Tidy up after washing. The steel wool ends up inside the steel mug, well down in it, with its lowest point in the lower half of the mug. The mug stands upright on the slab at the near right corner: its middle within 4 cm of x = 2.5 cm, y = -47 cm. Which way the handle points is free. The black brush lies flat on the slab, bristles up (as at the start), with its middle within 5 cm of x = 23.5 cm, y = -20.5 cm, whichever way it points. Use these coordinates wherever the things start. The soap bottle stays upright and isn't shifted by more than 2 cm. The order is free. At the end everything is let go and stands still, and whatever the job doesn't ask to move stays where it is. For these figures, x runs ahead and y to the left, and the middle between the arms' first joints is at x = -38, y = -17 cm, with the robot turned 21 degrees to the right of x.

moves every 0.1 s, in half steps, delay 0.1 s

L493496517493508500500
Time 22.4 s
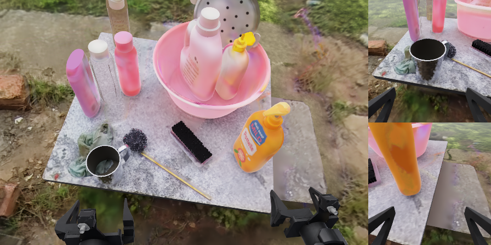C560 R577654293490538592599501510099e598662178 L465652284493537592600502506099e459661169

R505496503 L486492534487518501500
R505496503 L464478558487524505500
R503498502 L457476565483526503500
R503498502 L454484555485516504500
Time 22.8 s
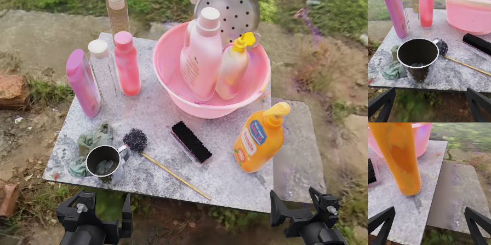C560 R577654293490538592599501510099e598662178 L465651291513549586599498486099e451659176

R503498502 L460490543489510505500
R503498502 L479498522494504501500
L481498513
L491498506
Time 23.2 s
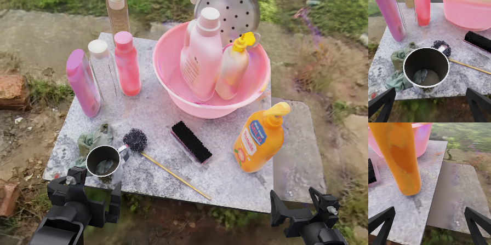C560 R577654293490538592599501510099e598662178 L461650296516554583598499481099e444655184

L491496506
L492496504
L491496506
L492494504
L492494504
L494496501
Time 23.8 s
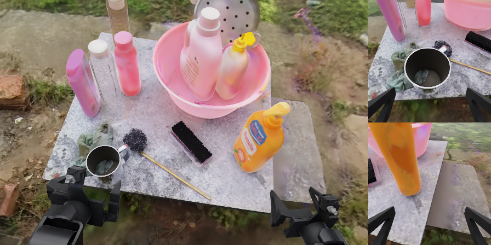C560 R577654293490538592599501510099e598662178 L461650296516554583598499482099e443655185

L494498501
hold
hold
hold
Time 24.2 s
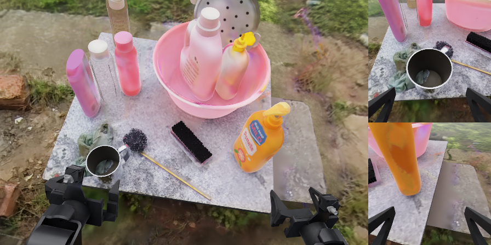C560 R577654293490538592599501510099e598662178 L460650296515554583598499482099e443655185

hold
L502518518
L504538539
L512548545
L522548542497504498500
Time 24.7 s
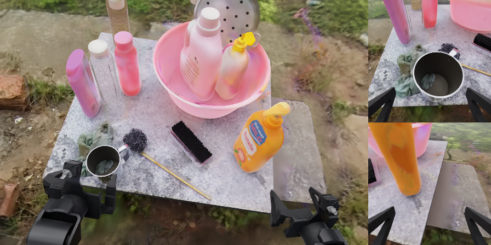C560 R577654293490538592599501510099e598662178 L457654302513553584599501485099e443655188

L530540538497504498500
L526536536497504498500
L525522520
L518514505
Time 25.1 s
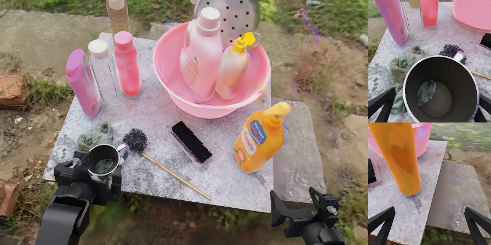C560 R577654293490538592599501510099e598662178 L459659309514553584599500484099e445654193

L518508498
L518506498
L518506498
L518506498
L516506499
L511504498
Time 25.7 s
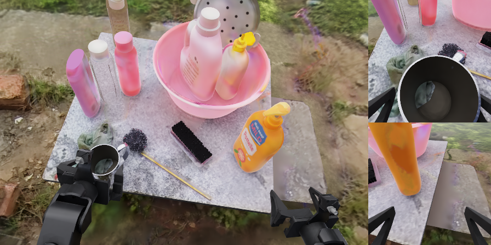C560 R577654293490538592599501510099e598662178 L460659309515553583599500483099e445654194

L506504499
L503502500
L503502500
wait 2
R515492489490492498500 L501502498498500499463
